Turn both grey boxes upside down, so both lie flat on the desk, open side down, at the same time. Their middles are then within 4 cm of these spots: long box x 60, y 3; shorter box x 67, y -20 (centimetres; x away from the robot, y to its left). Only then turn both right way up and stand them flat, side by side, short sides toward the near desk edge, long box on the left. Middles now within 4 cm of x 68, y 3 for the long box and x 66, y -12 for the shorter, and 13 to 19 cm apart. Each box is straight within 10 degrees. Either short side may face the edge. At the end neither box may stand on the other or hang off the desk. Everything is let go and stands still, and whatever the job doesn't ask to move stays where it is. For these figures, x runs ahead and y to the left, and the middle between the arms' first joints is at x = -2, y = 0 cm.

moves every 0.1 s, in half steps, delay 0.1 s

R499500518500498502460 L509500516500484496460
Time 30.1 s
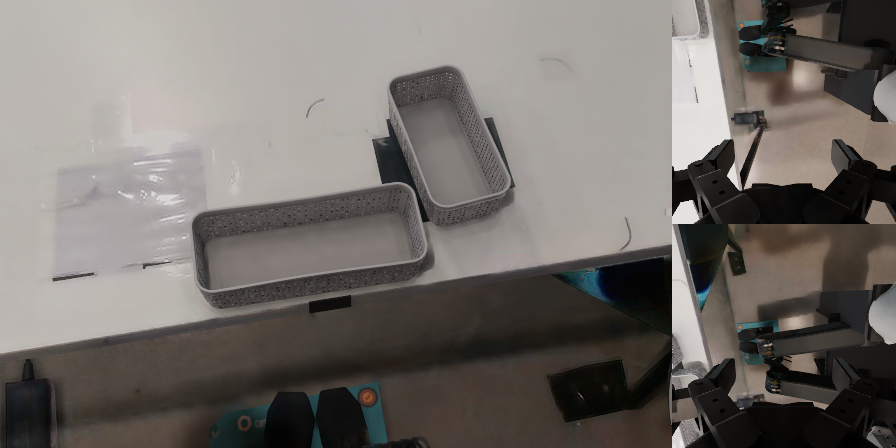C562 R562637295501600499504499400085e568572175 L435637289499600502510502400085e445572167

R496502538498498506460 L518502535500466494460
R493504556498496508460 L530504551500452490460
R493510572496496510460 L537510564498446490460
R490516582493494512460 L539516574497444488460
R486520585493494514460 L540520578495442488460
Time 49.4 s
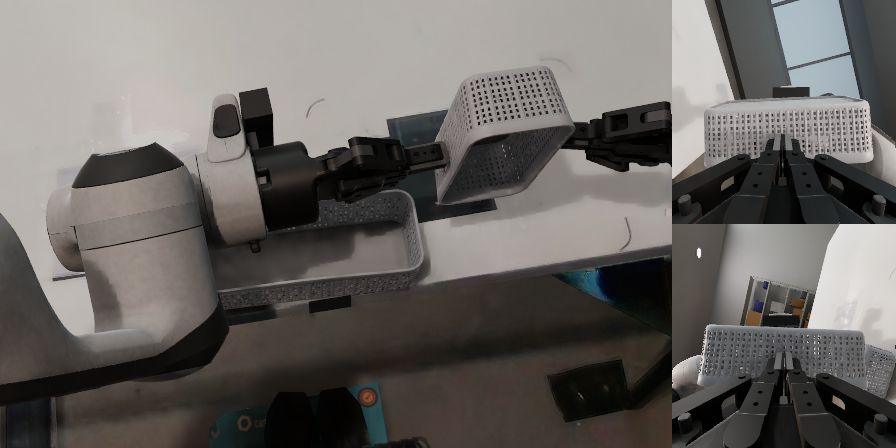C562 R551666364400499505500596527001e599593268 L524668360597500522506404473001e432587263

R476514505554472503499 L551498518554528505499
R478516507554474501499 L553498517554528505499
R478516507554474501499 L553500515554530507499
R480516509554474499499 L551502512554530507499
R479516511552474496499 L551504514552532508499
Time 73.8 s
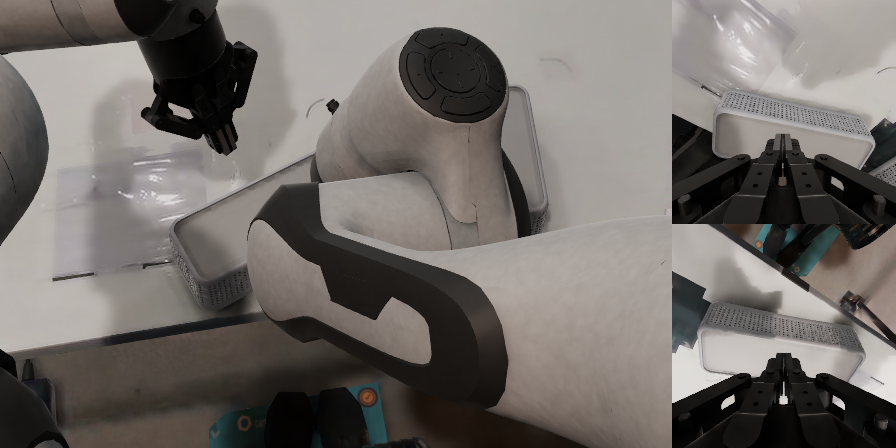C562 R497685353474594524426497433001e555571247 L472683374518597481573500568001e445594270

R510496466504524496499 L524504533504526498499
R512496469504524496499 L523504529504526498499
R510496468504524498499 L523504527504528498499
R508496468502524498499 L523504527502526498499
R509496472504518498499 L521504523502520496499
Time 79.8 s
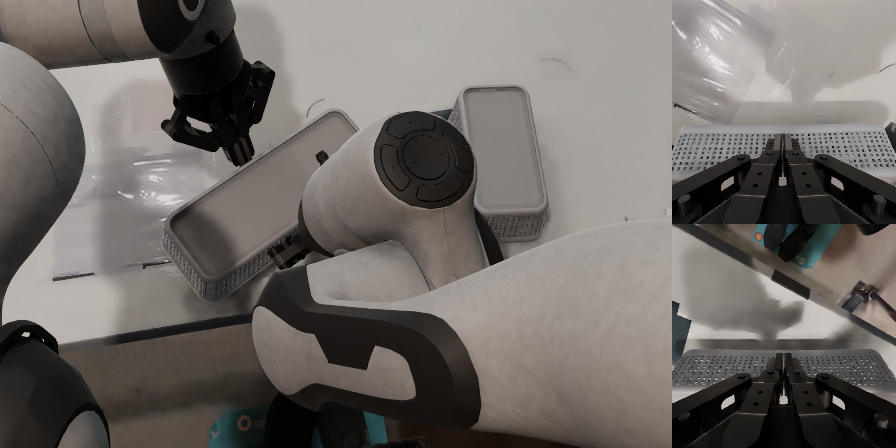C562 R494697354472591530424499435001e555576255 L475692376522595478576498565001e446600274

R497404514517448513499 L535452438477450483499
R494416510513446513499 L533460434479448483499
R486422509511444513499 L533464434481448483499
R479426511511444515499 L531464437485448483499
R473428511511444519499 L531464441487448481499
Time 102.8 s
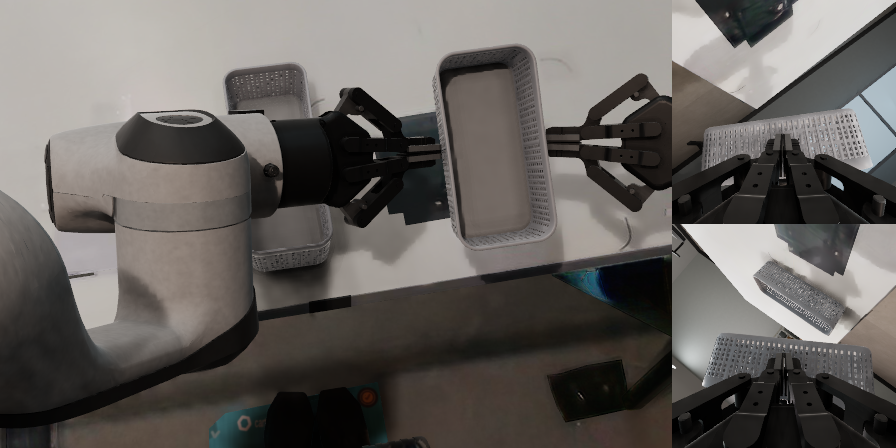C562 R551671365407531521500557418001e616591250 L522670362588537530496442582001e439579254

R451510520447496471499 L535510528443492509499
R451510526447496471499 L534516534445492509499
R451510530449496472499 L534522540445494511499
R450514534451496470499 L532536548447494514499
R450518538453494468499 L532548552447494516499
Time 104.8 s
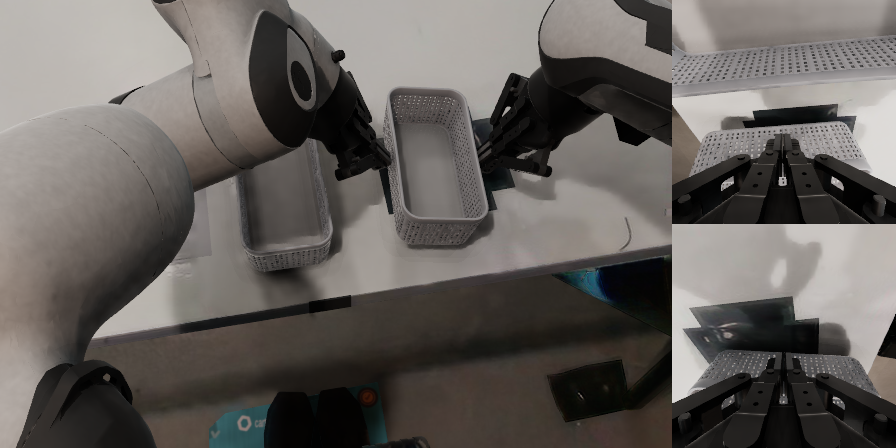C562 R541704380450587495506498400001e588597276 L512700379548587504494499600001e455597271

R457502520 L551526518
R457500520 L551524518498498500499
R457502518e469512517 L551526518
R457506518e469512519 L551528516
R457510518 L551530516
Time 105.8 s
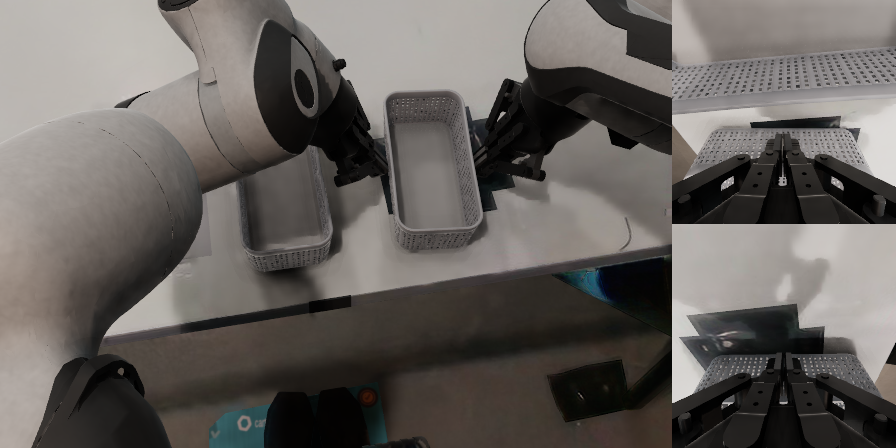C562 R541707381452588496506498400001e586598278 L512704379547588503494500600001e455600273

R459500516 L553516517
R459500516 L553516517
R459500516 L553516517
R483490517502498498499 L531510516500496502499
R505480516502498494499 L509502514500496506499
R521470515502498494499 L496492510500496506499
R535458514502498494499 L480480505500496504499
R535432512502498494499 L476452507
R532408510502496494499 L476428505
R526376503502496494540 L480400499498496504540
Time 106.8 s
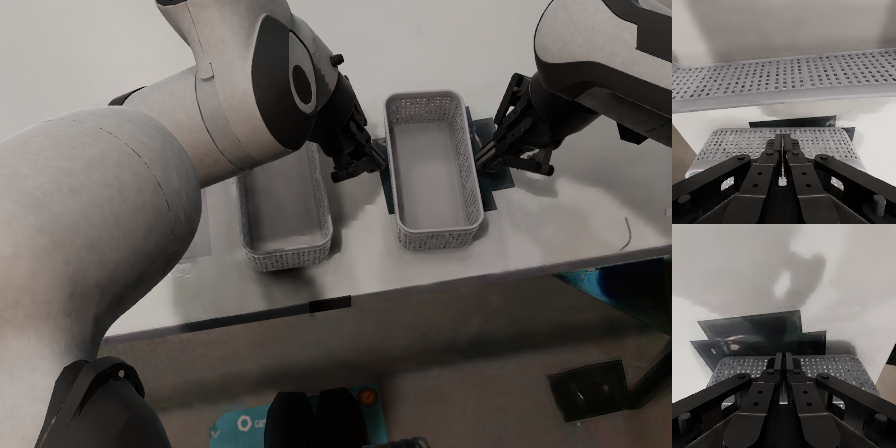C562 R544705382453588497505499400001e586597277 L510702380546589503494499600001e455598272

R518352501502496496540 L484380495498496504540
R518336493500496496540 L483368487498496504540
R521332487500496496540 L479364483498496504540
R527370481500498496540 L471404477498496504540
R529412479500500498540 L467444472498496504540
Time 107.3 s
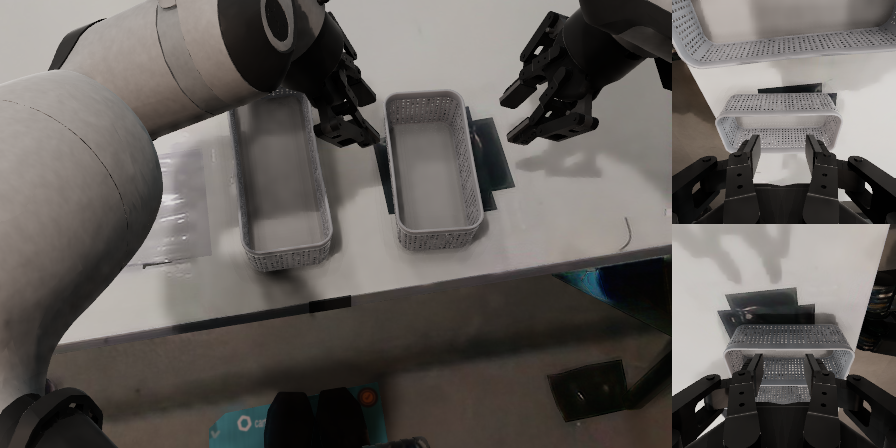C562 R548684382454589497507500400043e585590271 L508679379547588504494499600047e454590266

R529450477498500498536 L465482472498496506531
R523474477498500498525 L469504473496496504519
R519480475498498498514 L473508477496496504507
R515478477 L475502483
R513472477 L477496487
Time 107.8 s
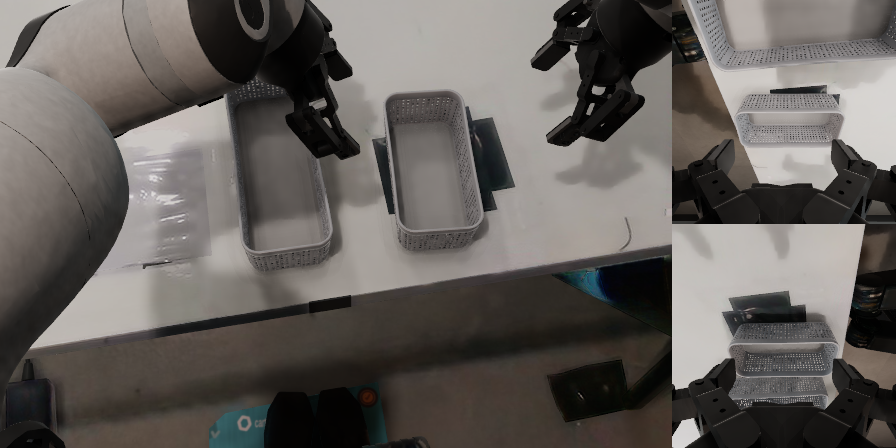C562 R553678380454589497505499400085e586586267 L504675375546589503493500600085e452585261

R513468477 L479492487
R513466477502494498500 L480492489
R509466478502494498500 L484494491
R505468480502494498500 L488494495
R501468482500494498500 L492496500
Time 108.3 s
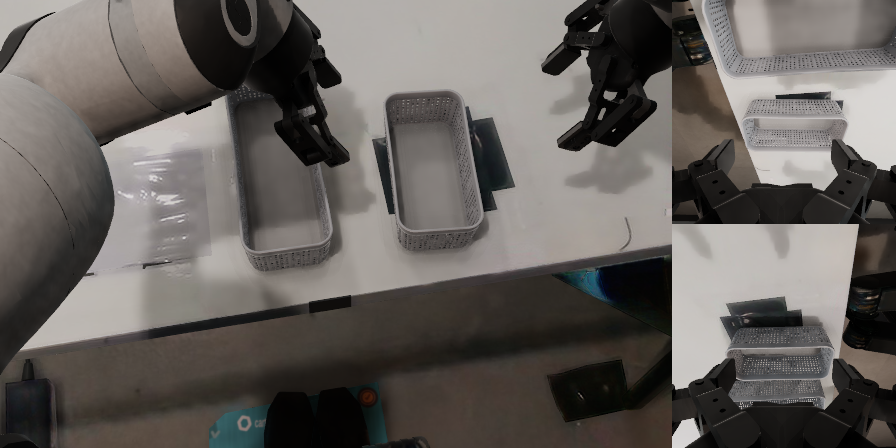C562 R556678379454589497504499400085e586586266 L501674373545589502492501600085e451583259

R499470484500494498500 L492496502
R499470486502494498500 L494496502
R499470488 L494498504
R501472488 L494498502
R500480490
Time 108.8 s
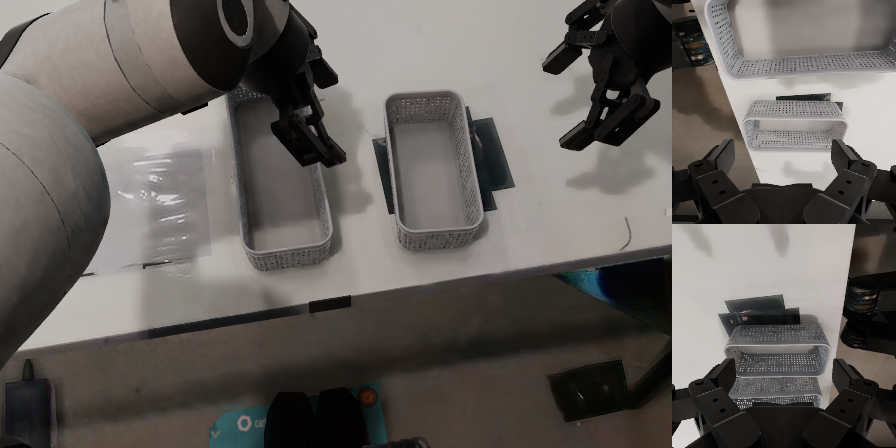C562 R555676378454589497506499400085e586585265 L500674373545589503492501600085e451583259

R502490492
R502502496 L506498500
R504508500 L508500500
R504510502 L506500500
R504506506
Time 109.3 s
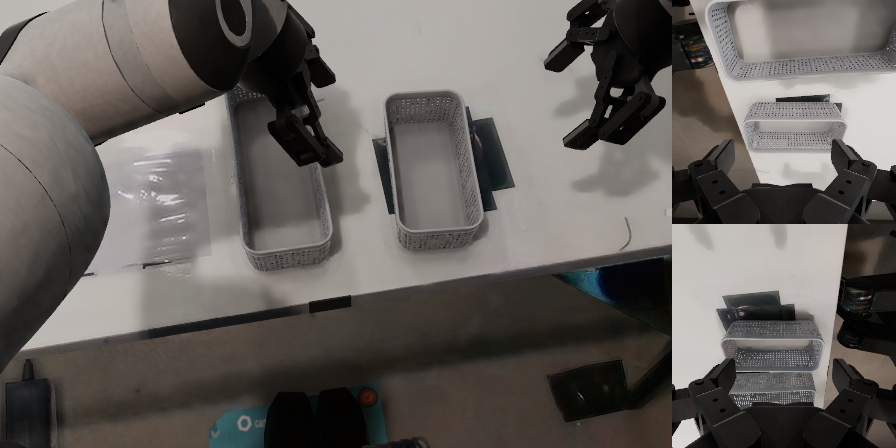C562 R555674376455589496507500400085e585583263 L500674373544590503493500600085e452582258

R502504508
R498502508
R496502508
R496500508
R496502508
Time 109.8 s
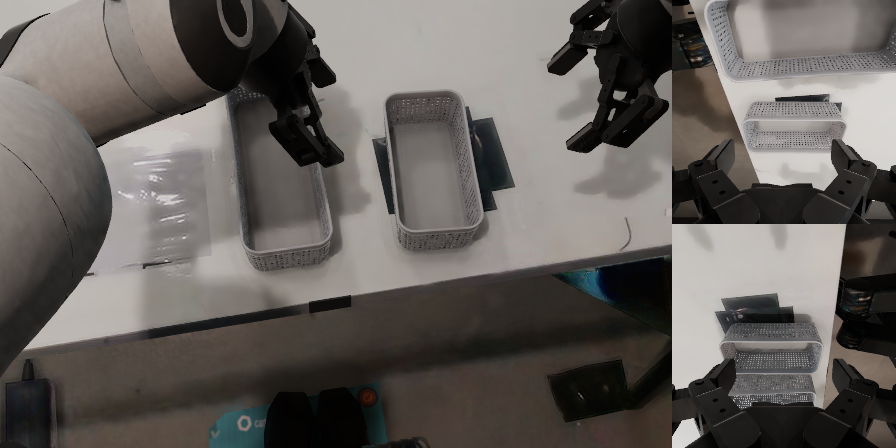C562 R556674376455589496507499400085e585583263 L500674373545589503492500600085e452582258

R496502508
R496502508
R498502508
R498502508
R500502506
R500502506
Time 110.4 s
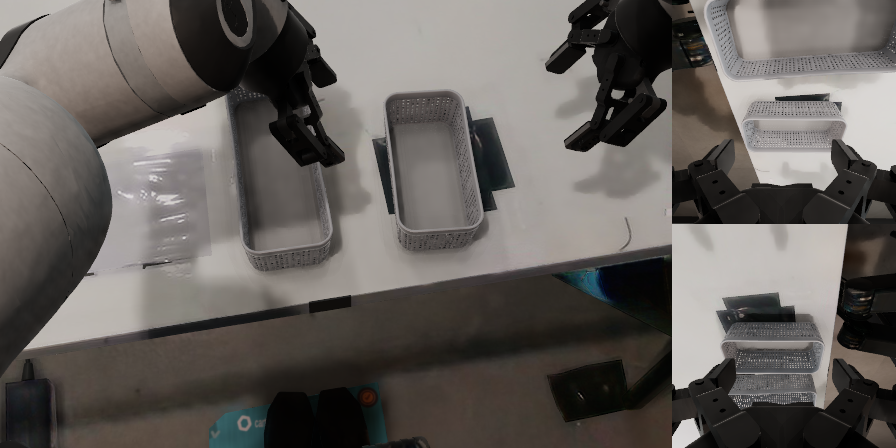C562 R556674376455589497507500400085e585583263 L500674373545589503492500600085e452582258

R500502506
R500500504
hold
hold
hold
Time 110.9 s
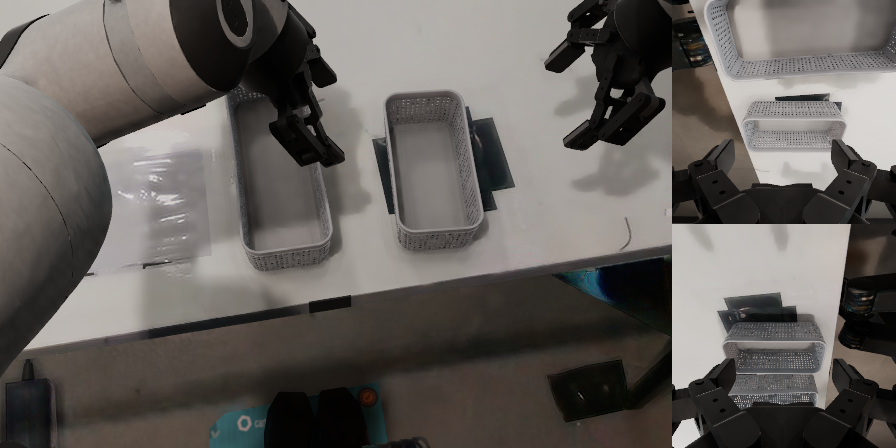C562 R556675377455589497507500400085e585583264 L500674373545589503492500600085e452582258

hold
hold
hold
hold
hold
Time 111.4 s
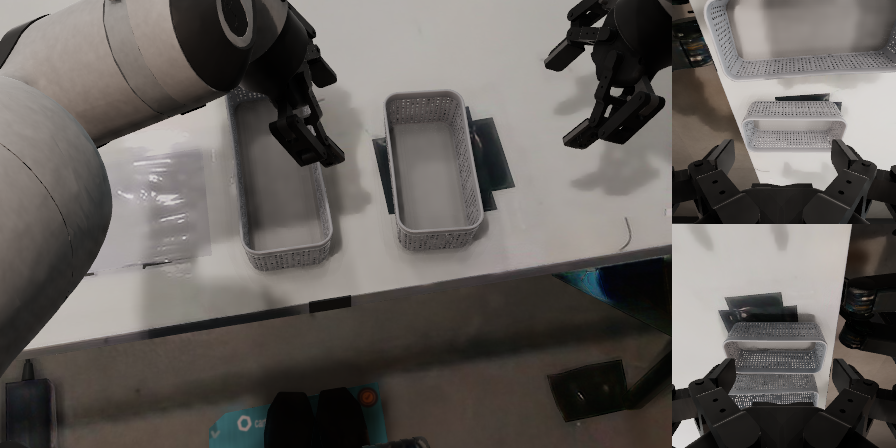C562 R556674377455589497507500400085e585583264 L500674373545589503492500600085e452582258

hold
hold
hold
hold
hold
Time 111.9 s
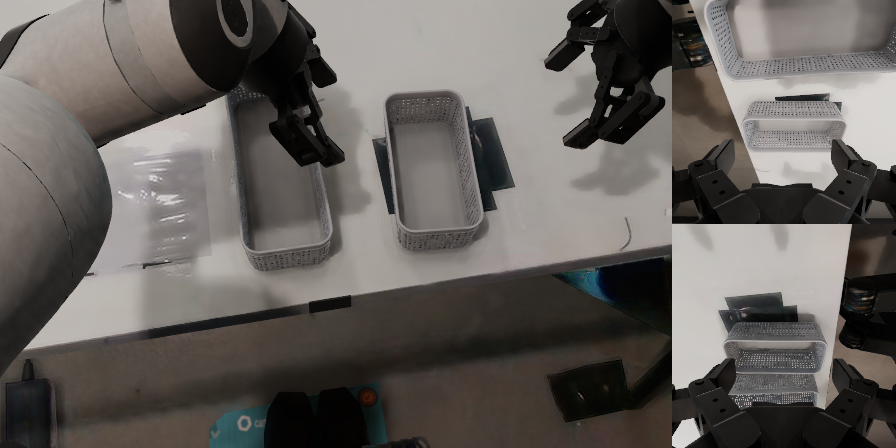C562 R556674377455589497507500400085e585583264 L500674373545589503492500600085e452582258

hold
hold
hold
hold
hold
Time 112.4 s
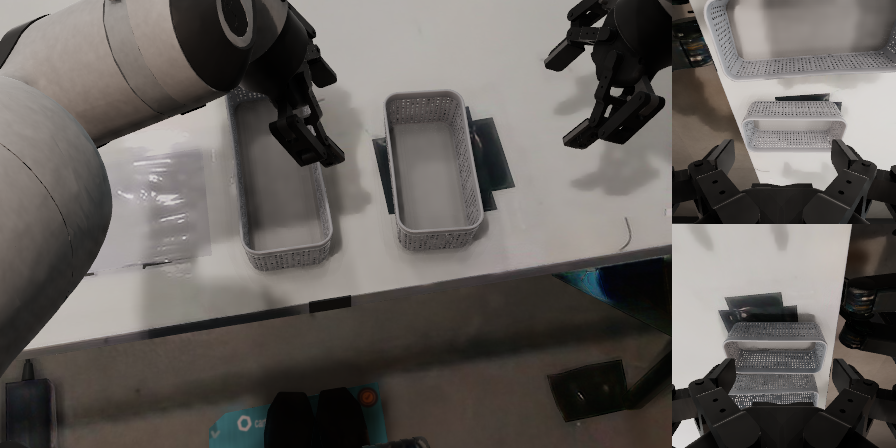C562 R556674377455589497507500400085e585583264 L500674373545589503492500600085e452582258

done
